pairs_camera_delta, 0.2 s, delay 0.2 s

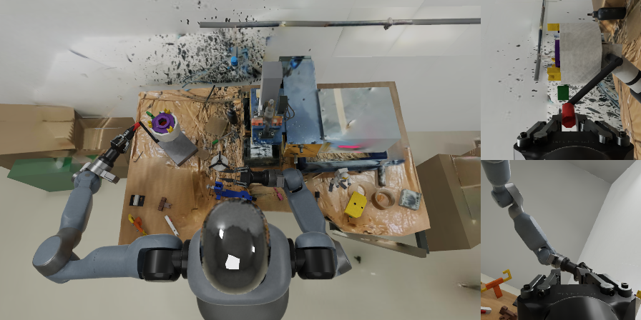R -78 61 1093, -99 -7 -14, 8 -99 -8, 25. L -468 -138 1191, 52 -80 30, 1 36 93, 20. Camera 1283, -1 -36 -93

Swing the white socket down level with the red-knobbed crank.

R: position x=+0 y=+0 z=+0 grip=+1 | L: position x=+4 y=+2 z=-6 rotation rx=+0.0 ry=-0.1 rz=+0.0 grip=-17
